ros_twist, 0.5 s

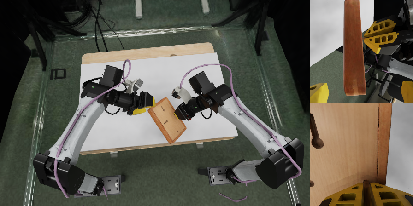R 270 -75 178, -3 60 -80, 59 -64 -50, 6. L 286 48 246, -14 -82 -56, -1 -57 82, 69. Camera 62 31 907, 34 -2 -94, -8 -100 -1

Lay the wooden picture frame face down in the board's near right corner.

right_twist: {linear: {x: 0.001, y: -0.057, z: -0.019}, angular: {x: -0.19, y: 0.32, z: -0.57}}
right_gripper: {position: 0.000}
left_twist: {linear: {x: 0.000, y: 0.055, z: 0.106}, angular: {x: -0.07, y: -0.22, z: 0.00}}
left_gripper: {position: 0.070}
